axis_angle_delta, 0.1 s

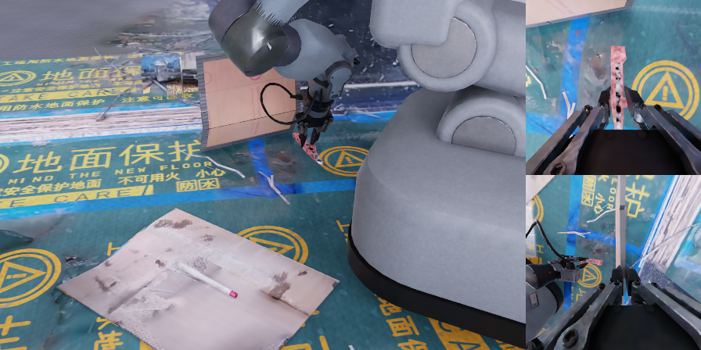R 424 -234 278, 1 1 -100, 80 -60 0, 7. L 268 -182 62, 28 -30 -91, -73 -68 0, 23. Camera -155 941 674, 38 -77 -51, -90 -44 0

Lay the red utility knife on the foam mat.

right position: 0.0 0.0 0.0; rotation: 0.21 -0.12 0.97 0.1; gripper: 0.0
left position: 0.0 -0.1 0.2; rotation: -0.99 0.00 0.17 0.2; gripper: 0.0
